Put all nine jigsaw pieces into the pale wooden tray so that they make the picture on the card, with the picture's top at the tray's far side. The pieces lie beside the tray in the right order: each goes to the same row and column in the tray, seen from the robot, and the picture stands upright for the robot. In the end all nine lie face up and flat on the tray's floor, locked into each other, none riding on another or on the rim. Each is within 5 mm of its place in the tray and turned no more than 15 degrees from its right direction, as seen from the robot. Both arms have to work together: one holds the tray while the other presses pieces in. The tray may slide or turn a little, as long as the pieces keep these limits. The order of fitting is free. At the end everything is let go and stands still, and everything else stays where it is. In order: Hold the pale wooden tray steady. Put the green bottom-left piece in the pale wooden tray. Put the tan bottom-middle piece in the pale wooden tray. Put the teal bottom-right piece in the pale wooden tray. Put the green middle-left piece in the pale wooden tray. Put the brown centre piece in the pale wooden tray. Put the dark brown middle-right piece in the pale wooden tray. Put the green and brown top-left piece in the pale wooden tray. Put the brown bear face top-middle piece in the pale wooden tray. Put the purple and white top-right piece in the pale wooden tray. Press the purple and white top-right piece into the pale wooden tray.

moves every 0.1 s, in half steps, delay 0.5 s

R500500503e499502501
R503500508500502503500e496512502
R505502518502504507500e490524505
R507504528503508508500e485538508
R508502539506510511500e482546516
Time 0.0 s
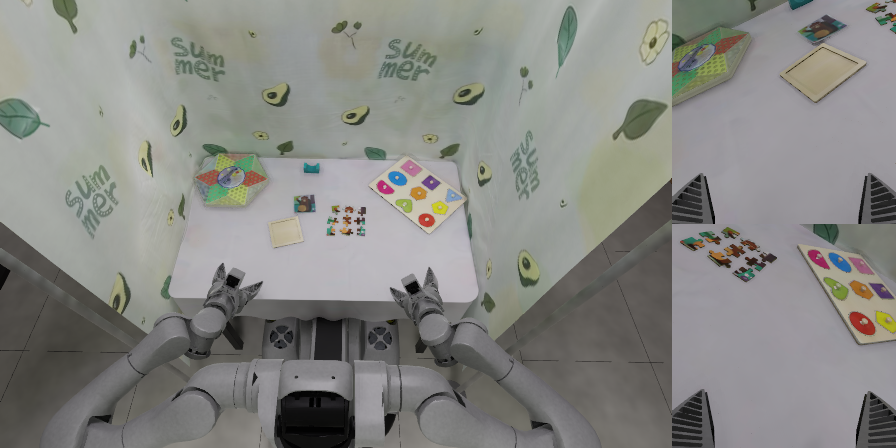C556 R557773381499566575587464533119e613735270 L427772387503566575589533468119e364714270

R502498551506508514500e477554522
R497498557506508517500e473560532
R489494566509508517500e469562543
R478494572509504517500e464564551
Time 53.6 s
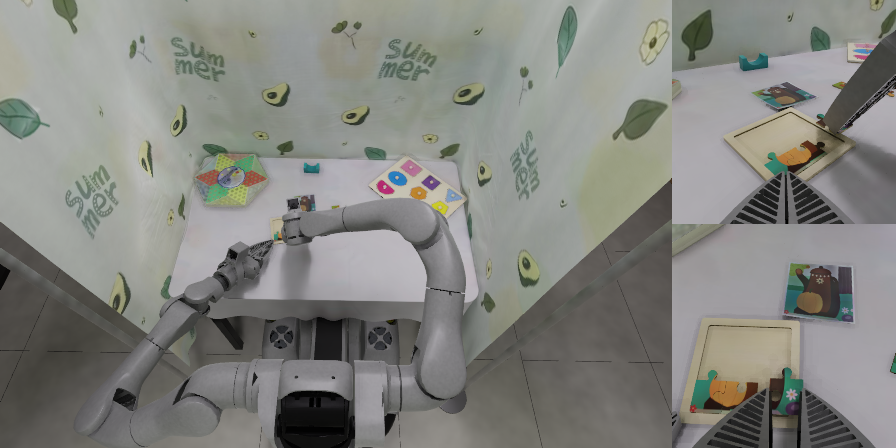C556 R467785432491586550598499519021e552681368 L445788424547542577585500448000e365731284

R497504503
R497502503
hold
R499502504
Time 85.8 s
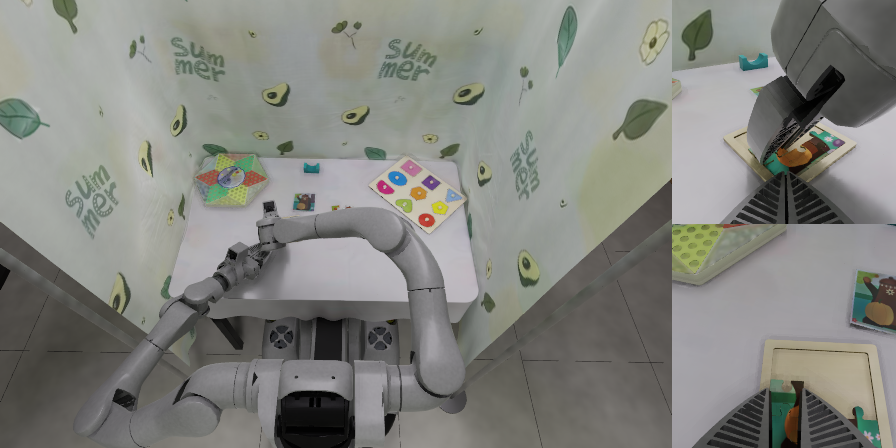C556 R448788436489584554598500520022e536691369 L445788424547542577585500448000e365731284

R499496501
hold
hold
hold
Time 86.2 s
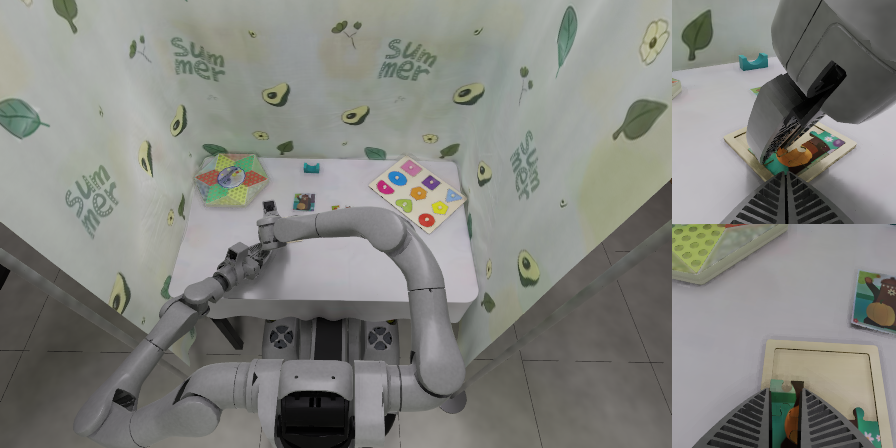C556 R448788436489584553598500521022e536691369 L445788424547542577585500448000e365731284

hold
hold
R503502503
R504504504500502500500
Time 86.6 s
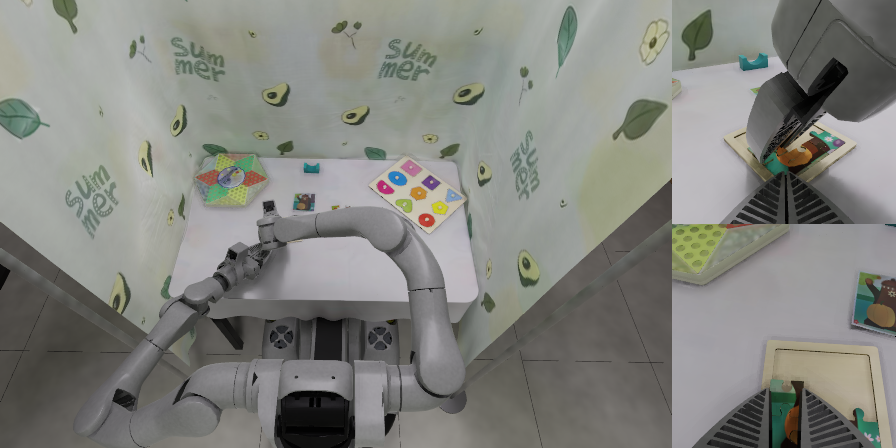C556 R448788436489584553598500521022e536691369 L445788424547542577585500448000e365731284

R503504503
R503504503
R503504500
R504504498
R504504498
R501504499
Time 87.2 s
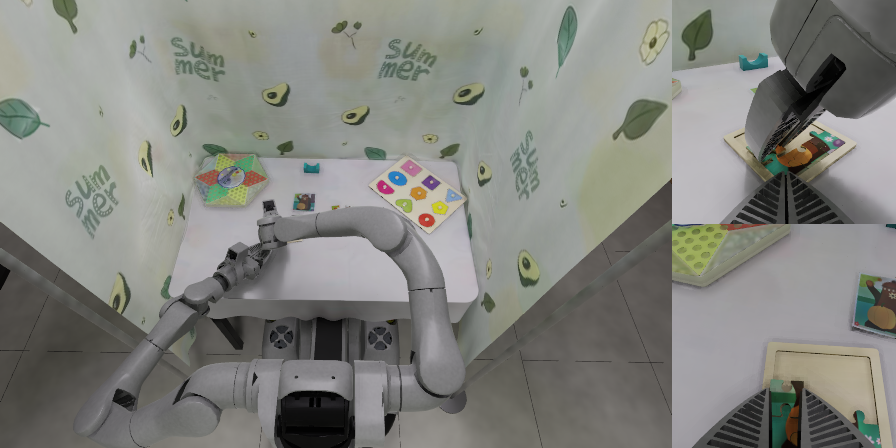C556 R447787436488584554598500521022e537691369 L445788424547542577585500448000e365731284

hold
hold
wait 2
R503502500500504500500
hold
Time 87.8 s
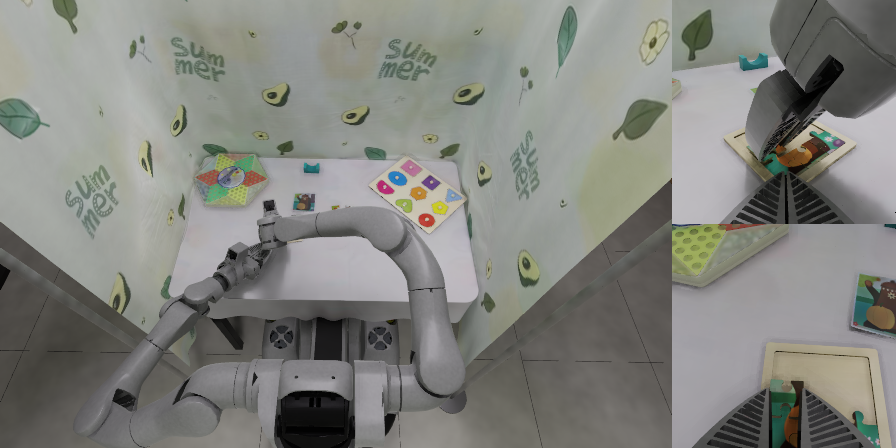C556 R448788436489584554598500521022e537691369 L445788424547542577585500448000e365731284

hold
hold
hold
hold
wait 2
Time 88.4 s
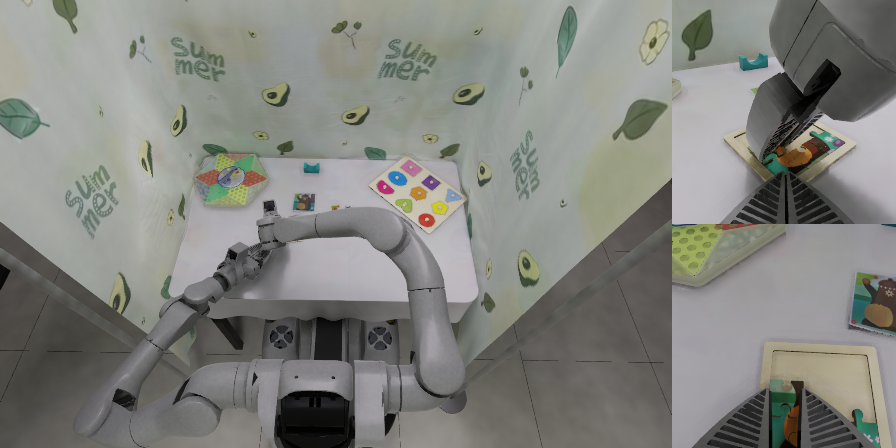C556 R448788436489584554598500520022e536691369 L445788424547542577585500448000e365731284

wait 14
R500500500500500500514
R500500500500500500508
hold
hold
R500498500
R500494500
R500494500
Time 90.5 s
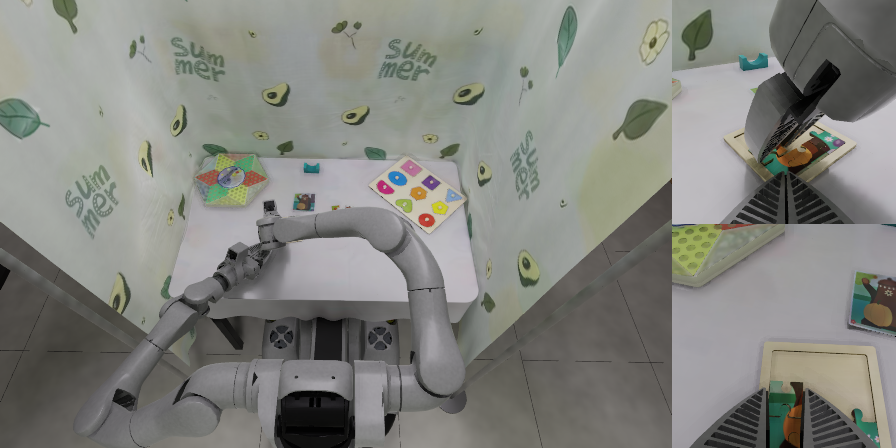C556 R448788436490584554598500519028e536691369 L445788424547542577585500448000e365731284

R499494501
R499496501
R499496501
R500496500
R499496499
R499496499
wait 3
R500500500500500500481
R500500500500500500481
R500504500500500500494
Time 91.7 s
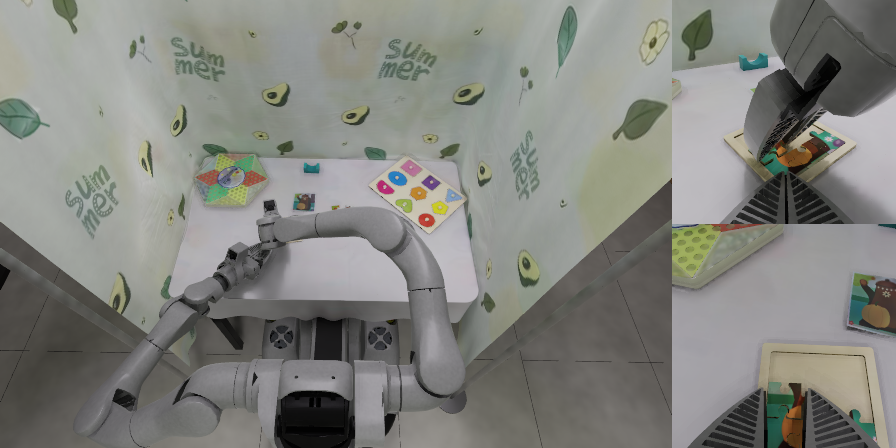C556 R448787437490584554598500519030e536691369 L445788424547542577585500448000e365731284

R500508500
R500510500
R500510500
R500508503
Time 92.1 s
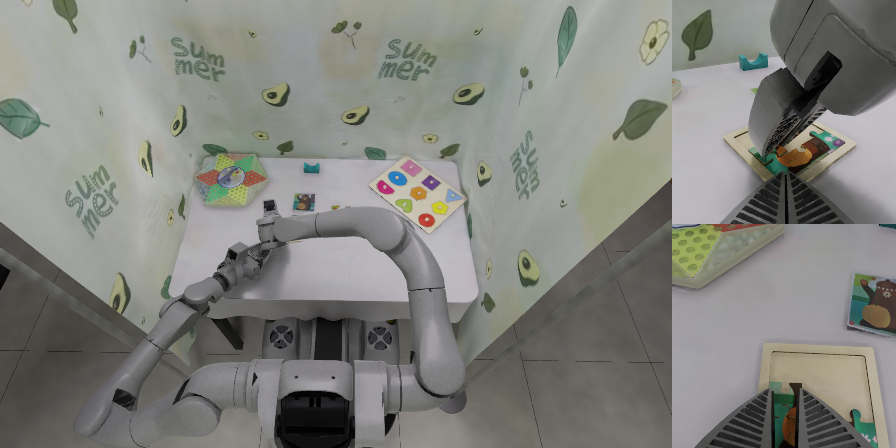C556 R448787437490584554598500519013e536691369 L445788424547542577585500448000e365731284

R500506503
R502504504
R502504504
R502504504
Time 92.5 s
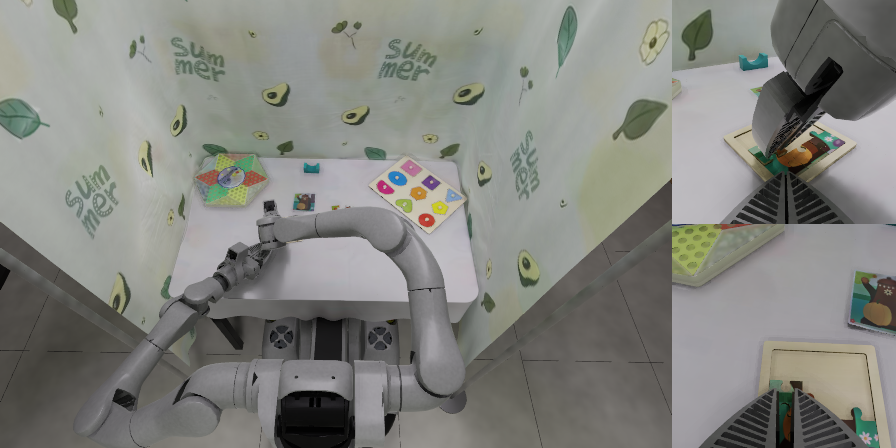C556 R448788436490584553598500519010e536691369 L445788424547542577585500448000e365731284

R502502504
R503502503
hold
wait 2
R501498499
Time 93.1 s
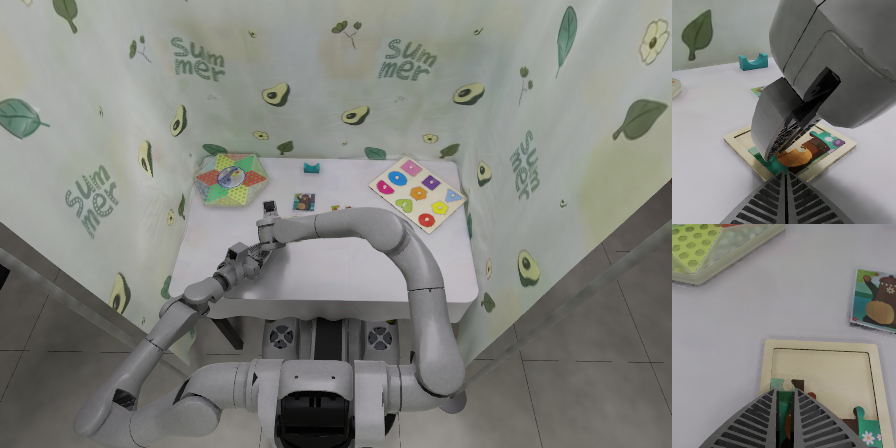C556 R448788436489584554598500519010e536692369 L445788424547542577585500448000e365731284

R500494497
R500490497
R501486499
R526482502500502500500
R548480503497504500500
R586476513497508500500
R613474519497512500500
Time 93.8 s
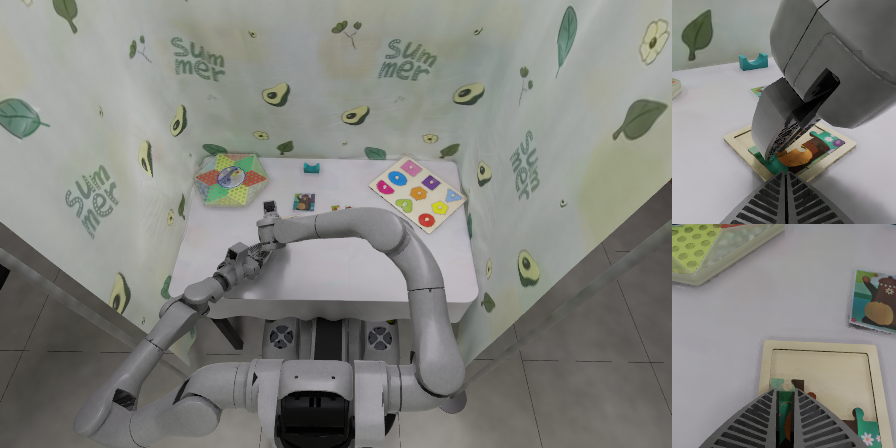C556 R448788436490584554598500519010e537691369 L445788424547542577585500448000e365731284

R627480521497514500500
R631486522497516500500
R634490522496518502500
R631492522497518503500
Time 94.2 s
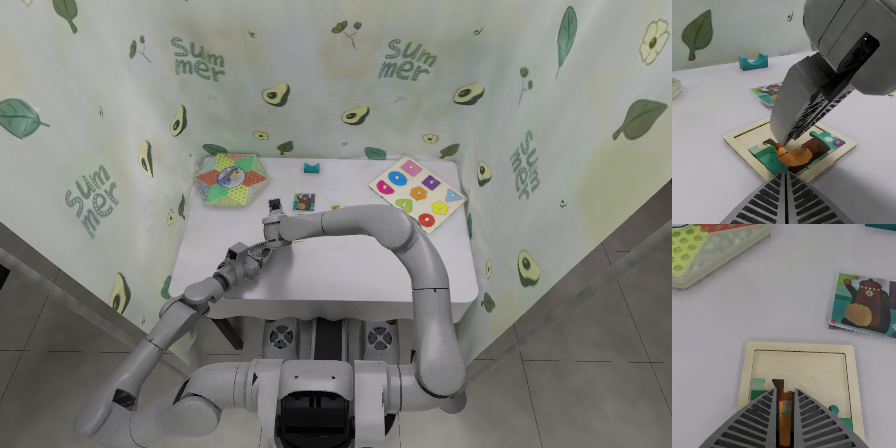C556 R455786437491584553598499518010e542688369 L445788424547542577585500448000e365731284

R621500521499516501500
R610506519497514500500
R580506513499510501500
R554506509500506500500
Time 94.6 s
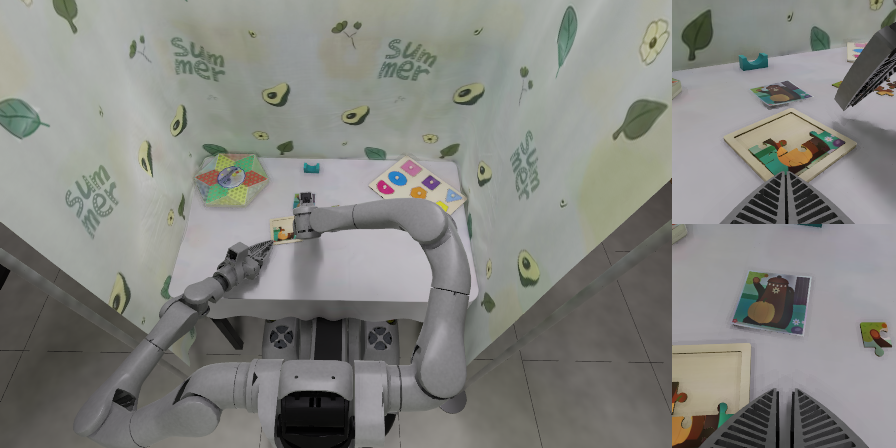C556 R481784440497585552600499508010e559683368 L445788424547542577585500448000e365731284

R526502504e508490494
R507496504e500488497
R496492502
R496494499
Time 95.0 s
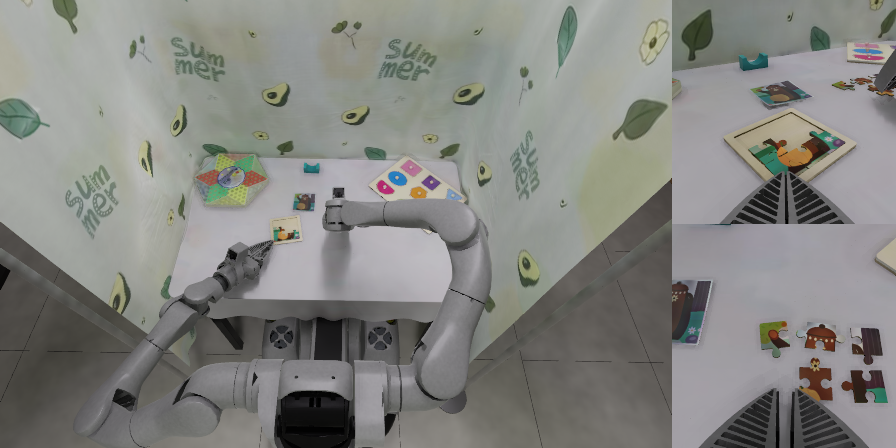C556 R504786444502587550600499498010e573682364 L445788424547542577585500448000e365731284

R496496499
R497496500
hold
hold
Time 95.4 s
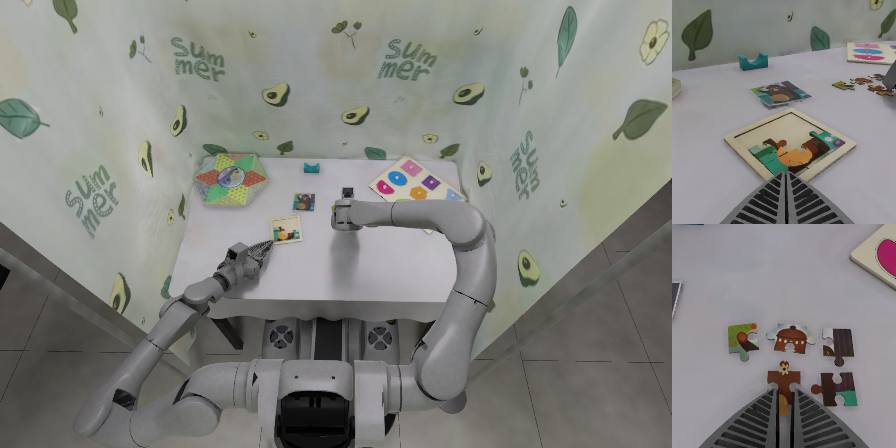C556 R510787445503586550600499496010e577681363 L445788424547542577585500448000e365731284

hold
hold
R497502506499500501523
R498506511499500501523
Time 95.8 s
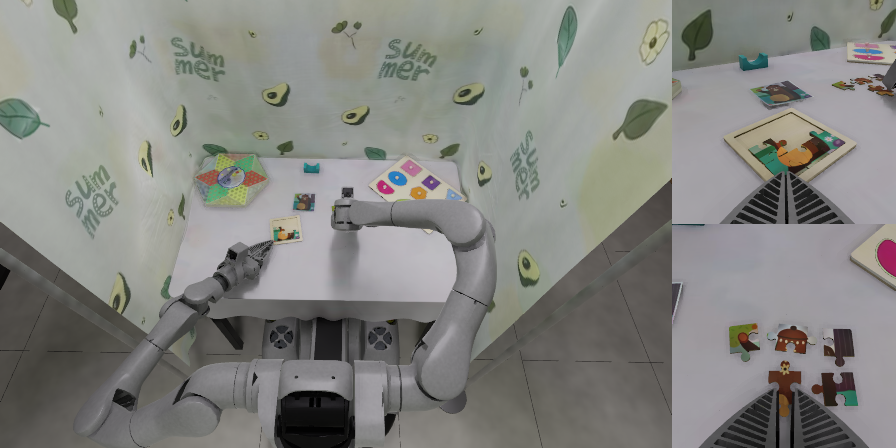C556 R510787445503586550600499496010e576681363 L445788424547542577585500448000e365731284

R498510509500500500512
R499512504
R499510504
R500508506
R500508503
R501506501
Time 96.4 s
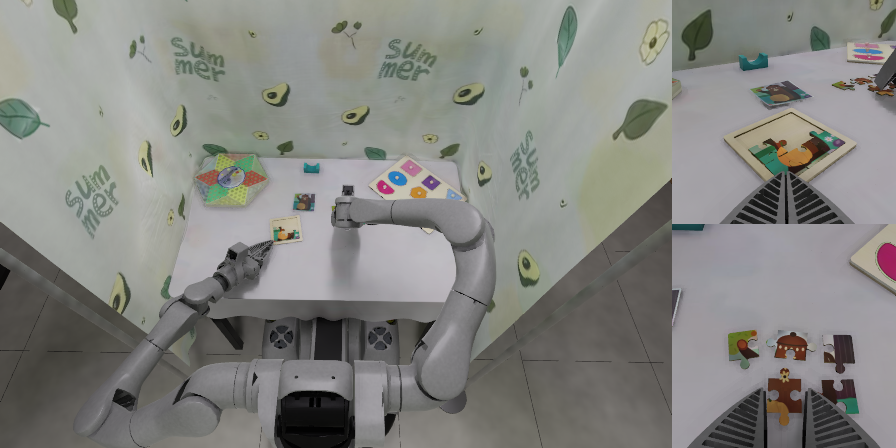C556 R510787447503587550600500495031e576681363 L445788424547542577585500448000e365731284

R503506503
R503506503e494494500
R503504503e494494500
hold
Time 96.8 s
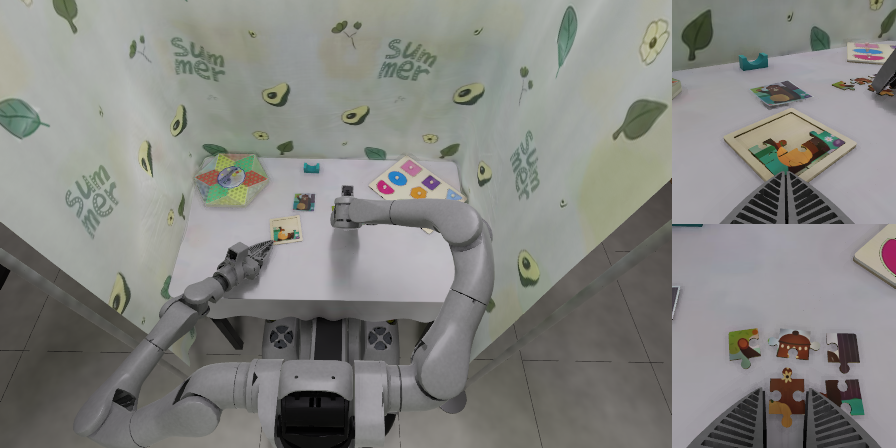C556 R509788447503587550600500495032e575682363 L445788424547542577585500447000e365731284

hold
hold
hold
hold
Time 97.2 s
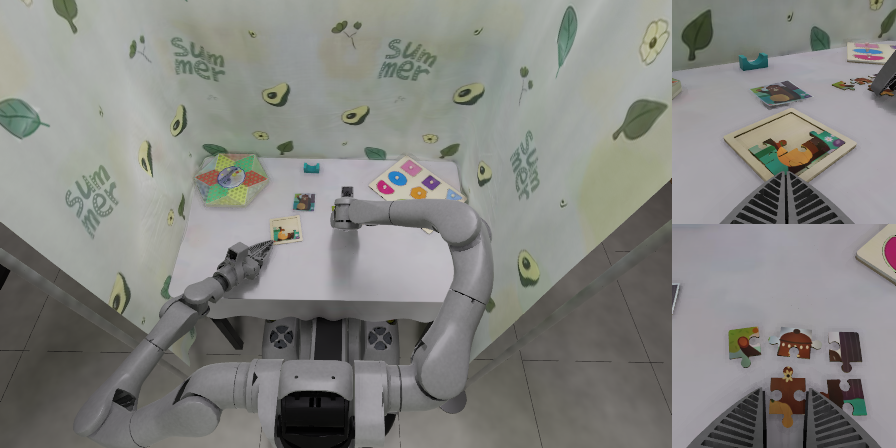C556 R509789447502587550600500496032e575682364 L445788424547542577585500447000e365731284

R501502499500500500495
R501502499499500499495
R501502499499500499494
R500502497499500499494
R498502496500500500494
R500502497500500500494
R500502497500498500495
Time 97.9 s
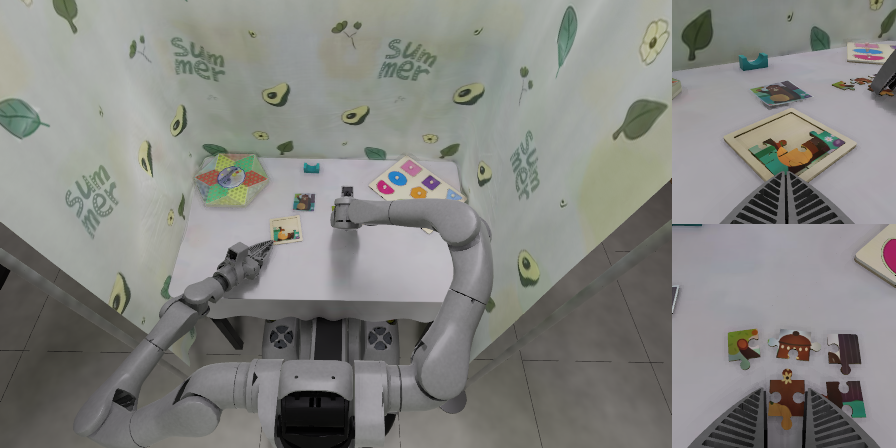C556 R509789448503586550600500495028e575682364 L445788424547542577585500447000e365731284

R500502497500498500494
hold
hold
hold
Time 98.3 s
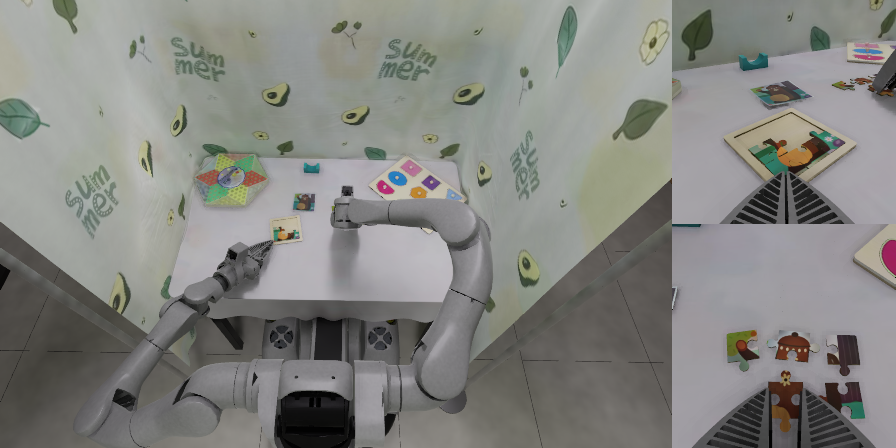C556 R509789448503586550600499495021e575682364 L445788424547542577585500447000e365731284

hold
R501498499499500499517
R501496499499500499517
R501496499500500500512
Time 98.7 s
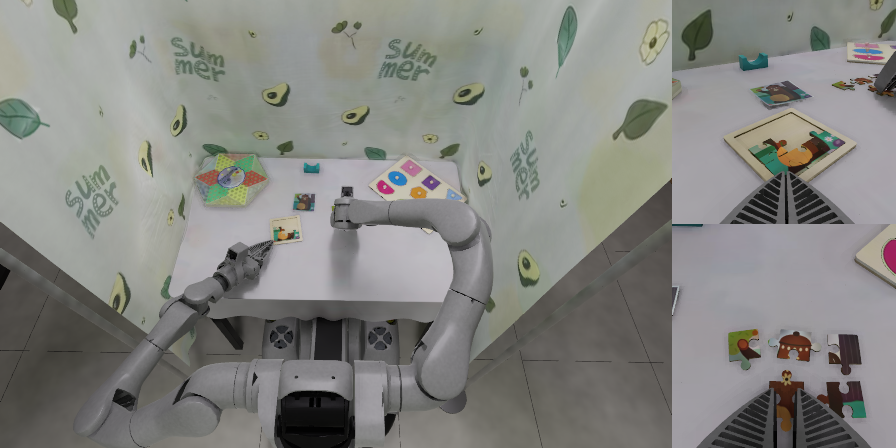C556 R509789447503586550600500495014e575682364 L445788424547542577585500447000e365731284

R499496499
R499498499
R499500501
R499500504
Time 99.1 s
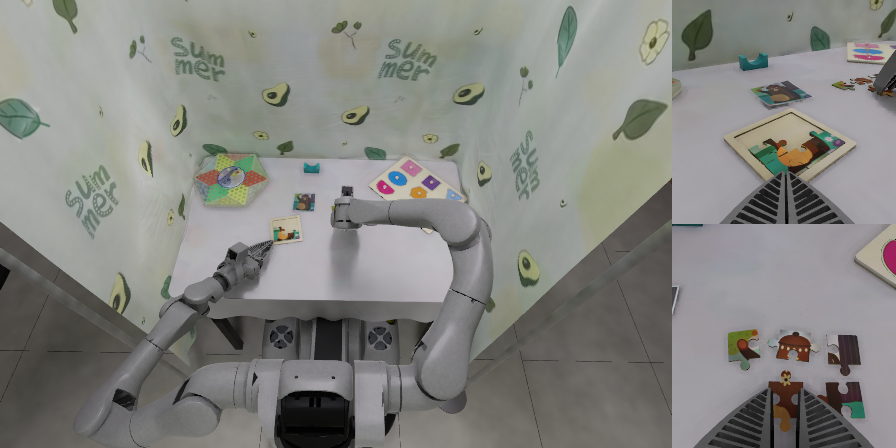C556 R510789447503586550600499496023e575682363 L445788424547542577585500447000e365731284

R500500506
R500500506
R500500506
R500500506
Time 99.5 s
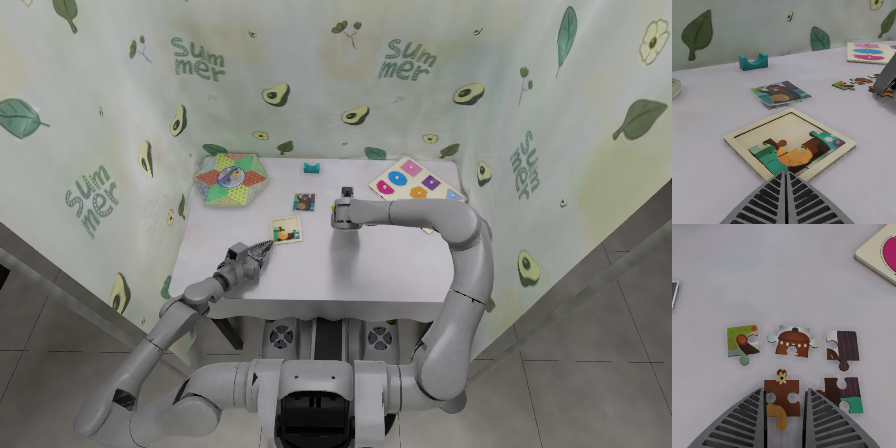C556 R510789446503587550600499496030e575681363 L445788424547542577585500447000e365731284

R500500506
R500500506
R500500506
R500500506
R500500506
R499500504
R499500504
R500500506
R500500506
R500500506
R500500506
R499500504
R499500504
R500500506
R500500503501502501495
R499500501501502501495
R500500500500502500494
R501500501500500500494
R501500501500500500495
R501500501500500500494
R501500501500500500495
R501500501500500500495
